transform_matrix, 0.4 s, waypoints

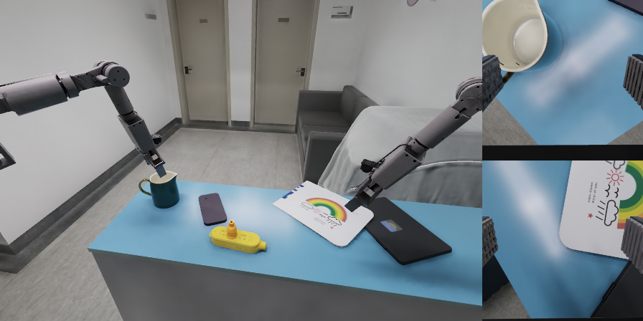R 537 -297 186, 27 33 -90, 77 -64 0, 81. L 696 282 189, 22 -13 -97, -75 -66 -8, 81. Base. Head 0 28. Camera 48 1 574, 88 1 -48, 0 -100 -1
right matrix: 0.577 0.770 0.272 0.537 0.695 -0.638 0.332 -0.297 0.429 -0.002 -0.903 0.186; gripper: 0.081
left matrix: 0.628 -0.748 0.215 0.696 -0.740 -0.660 -0.133 0.282 0.242 -0.076 -0.967 0.189; gripper: 0.081
base: 0.000 0.000 0.000
head: 0.000 0.491

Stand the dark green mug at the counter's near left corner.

right matrix: 0.569 0.777 0.270 0.537 0.696 -0.630 0.346 -0.297 0.439 -0.009 -0.899 0.187
left matrix: 0.625 -0.751 0.212 0.696 -0.742 -0.656 -0.134 0.281 0.240 -0.074 -0.968 0.189
base: 0.020 -0.002 0.009
